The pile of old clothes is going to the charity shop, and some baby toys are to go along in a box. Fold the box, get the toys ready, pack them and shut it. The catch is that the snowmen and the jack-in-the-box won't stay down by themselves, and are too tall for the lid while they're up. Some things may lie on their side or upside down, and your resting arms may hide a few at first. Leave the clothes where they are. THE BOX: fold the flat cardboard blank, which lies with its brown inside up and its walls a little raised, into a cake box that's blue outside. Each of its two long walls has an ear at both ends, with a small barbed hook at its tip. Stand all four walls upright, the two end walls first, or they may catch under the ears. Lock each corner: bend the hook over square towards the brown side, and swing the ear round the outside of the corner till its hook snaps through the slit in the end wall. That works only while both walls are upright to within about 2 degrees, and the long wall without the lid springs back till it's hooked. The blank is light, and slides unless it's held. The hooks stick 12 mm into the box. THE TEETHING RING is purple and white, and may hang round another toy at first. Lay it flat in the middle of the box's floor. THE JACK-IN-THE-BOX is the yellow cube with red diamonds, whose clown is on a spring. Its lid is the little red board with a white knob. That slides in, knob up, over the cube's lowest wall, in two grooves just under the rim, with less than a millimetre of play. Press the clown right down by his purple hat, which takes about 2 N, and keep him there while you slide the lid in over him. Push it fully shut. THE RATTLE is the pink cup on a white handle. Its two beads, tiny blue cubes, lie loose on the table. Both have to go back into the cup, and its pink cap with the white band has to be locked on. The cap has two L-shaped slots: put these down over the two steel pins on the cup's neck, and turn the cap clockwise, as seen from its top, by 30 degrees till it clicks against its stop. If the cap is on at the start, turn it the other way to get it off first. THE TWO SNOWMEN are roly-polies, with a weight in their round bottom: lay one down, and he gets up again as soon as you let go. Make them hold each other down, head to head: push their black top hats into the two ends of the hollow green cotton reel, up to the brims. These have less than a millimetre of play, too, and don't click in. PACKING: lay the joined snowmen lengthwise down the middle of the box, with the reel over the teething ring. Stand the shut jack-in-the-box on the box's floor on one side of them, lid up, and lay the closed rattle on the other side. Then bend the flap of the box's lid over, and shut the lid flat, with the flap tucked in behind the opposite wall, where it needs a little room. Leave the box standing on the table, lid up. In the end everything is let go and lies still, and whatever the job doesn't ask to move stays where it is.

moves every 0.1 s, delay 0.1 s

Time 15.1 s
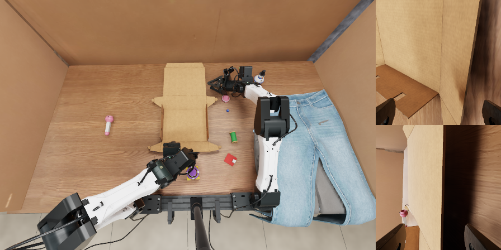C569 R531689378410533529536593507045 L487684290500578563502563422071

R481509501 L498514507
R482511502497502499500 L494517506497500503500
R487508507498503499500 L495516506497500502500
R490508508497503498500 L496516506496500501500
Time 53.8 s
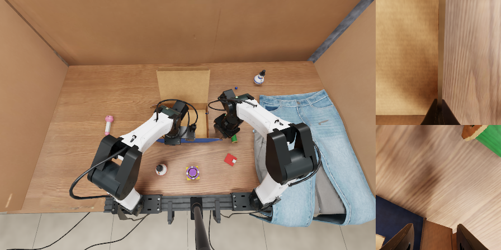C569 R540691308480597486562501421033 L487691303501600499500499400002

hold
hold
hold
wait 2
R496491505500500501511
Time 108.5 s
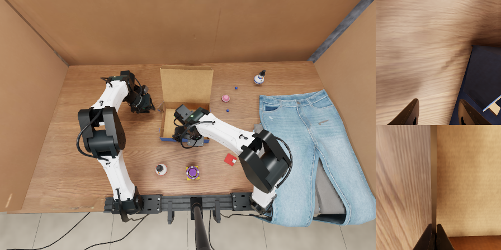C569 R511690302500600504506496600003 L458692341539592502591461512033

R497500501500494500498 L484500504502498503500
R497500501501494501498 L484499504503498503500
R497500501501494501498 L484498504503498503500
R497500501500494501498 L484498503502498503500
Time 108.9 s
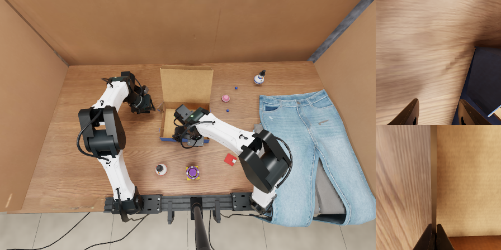C569 R511690302500600504506496600003 L458693341539592503591461512033

R497500501500494500498 L485496504502499503500
R497500501500494501498 L487497503502499503500
R497500501501494501498 L491496503502500502500
R497500501500494500498 L496496503
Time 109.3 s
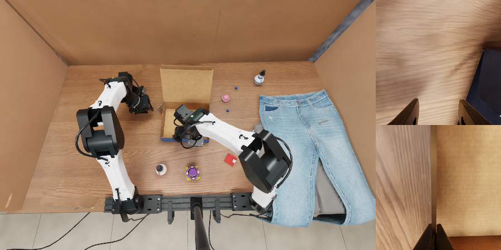C569 R511690302500600504506496600003 L454693341538593503592462513033

R497500501500494500498 L498496503
R497500501501494501498 L499496503
R497500501501494501498 L499496503
R497500501500494500498 L499496503
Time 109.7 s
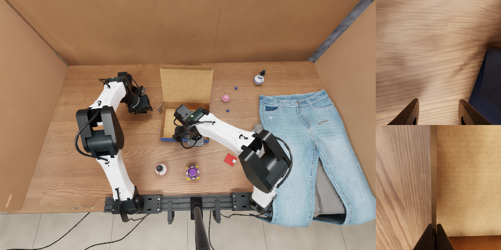C569 R511690302500600504505496600003 L454693341537593504592463512033

R497500501500494500498 L500496503
R497500501501494501498 L500496502
R497500501501494501498 L500497501
R497500501500494500498 L500498501
R497500501500494500498 L500498501
R497500501500494501498 L500498501
R497500501500494501498
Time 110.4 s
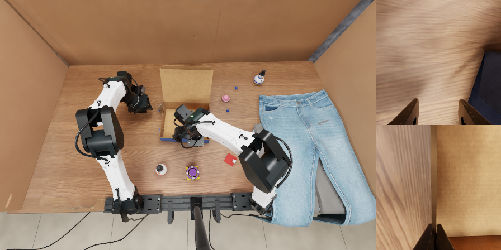C569 R511690302500600504505496600003 L454693342537593505592463512033

R497500501500495501498
R497500501500494501498
R497500501500494501498 L508499512500504493500
R497500501501495501498 L515498525501509486500
R497500501500495501498 L523504535502513480500
R497500501500495500498 L528513534500515476500
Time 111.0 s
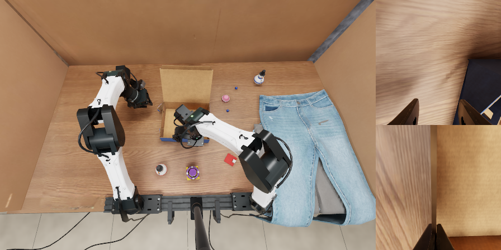C569 R511690302500600504505496600003 L456688350544590505589456506033

R497500501500495501498 L532516524499513476500
R497500501501495501498 L535514518502510477500
R497500501500495501498 L538511509502506479500
R497500501500495500498 L539509503500504481500
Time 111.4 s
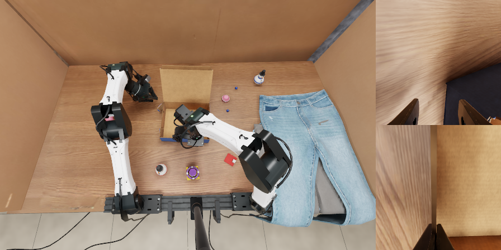C569 R511690302500600504505496600003 L462691357561579499579439498034

R497500501500495501498 L532509499498503485500
R497500501501495501498 L527511495498503488500
R497500501500495501498 L522512492498502491500
R497500501500495500498 L517513486497502493500
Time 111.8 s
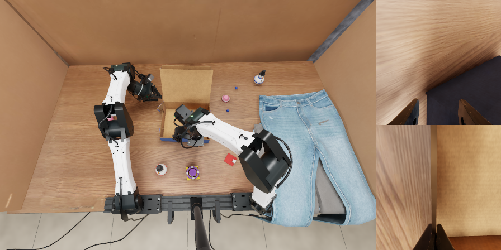C569 R511690302500600504505496600003 L467692358568573500573432496034

R497500501500495500498 L514507482496502495500
R497500501501495501498 L512497488499502496500
R497500501501495501498 L511489492502502496500
R497500501500495500498 L510487492503501496500
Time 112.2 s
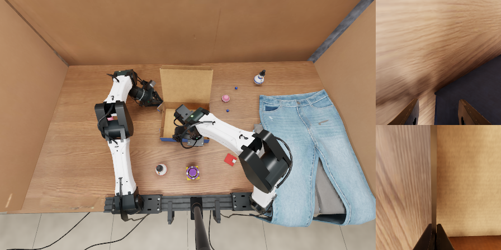C569 R511690302500600504505496600003 L468696353569572496572430500034

R497500501500495500498 L510490491502501496500
R497500501500495501498 L510492489501501496500
R497500501500495501498 L509493488500501497500
R497500501500495501498 L509494488499502496500
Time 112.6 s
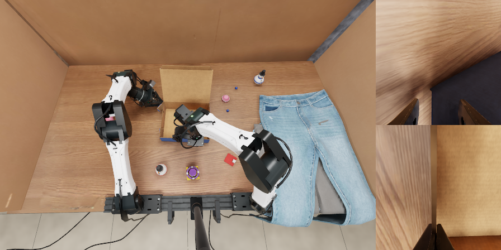C569 R511690302500600504505496600003 L468695352569572499572431497034

R497500501501495501498 L510494490499502496500
R497500502501495501498 L510494492499502496500
R497500502501495500498 L510494492499501496500
R497500502501496500498 L510494492499501496500
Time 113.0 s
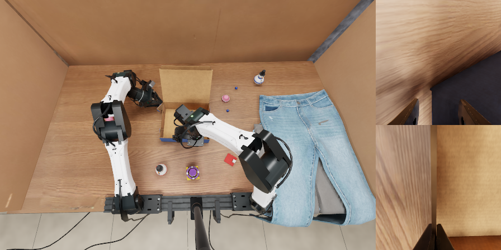C569 R511690302500600504504496600003 L467695352569572499572431497034

R497500502501496501498 L510494492499501496500
R497500502501496501498 L511495493499502496500
R497500502501497501498 L511495495499502496500
R497500502501497501498 L511496496499502497500
